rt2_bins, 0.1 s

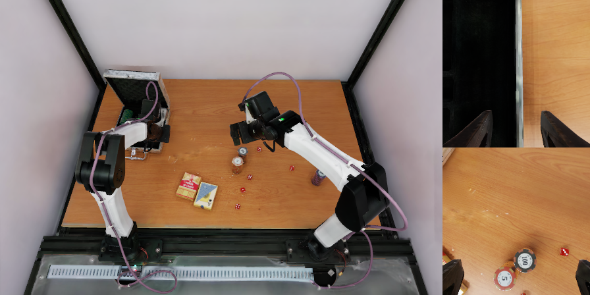R 348 -71 197, 51 31 -80, 39 -91 -11, 89. L 442 250 33, 48 -5 -87, -10 -100 0, 38. Camera -178 1 952, 52 1 -85, 0 -100 -1

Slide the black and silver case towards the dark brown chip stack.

0 128 128 128 128 128 128 0 128 128 128 128 128 128 160
